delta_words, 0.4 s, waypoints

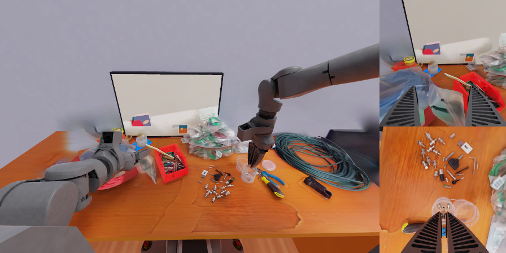R 279 482 501, 0 100 0, -22 0 97, 10. L -227 404 491, 0 48 88, 100 -1 0, 119. Base. Camera 575, 0 50 86, 100 -1 0

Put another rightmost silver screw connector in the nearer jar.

R down 25 near 1 tipaway 0 close 4 B500500500
